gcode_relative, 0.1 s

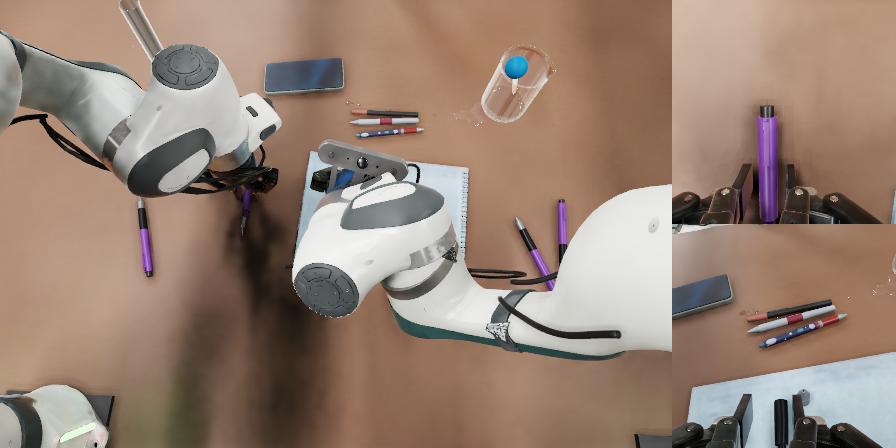R 442 70 74, 72 -10 -69, -21 -98 -7, 33. L 420 271 16, 0 0 -100, -1 -100 0, 28. Camera 111 90 748, 33 2 -94, 6 -100 0

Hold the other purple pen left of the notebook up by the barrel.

T1 G91 G1 X-2.9 Y1.9 Z11.4 A2.8 B2.3 C-1.3 S32.1
T2 G91 G1 X-2.6 Y3.6 Z12.8 A0.3 B0.1 C0.4 S37.6
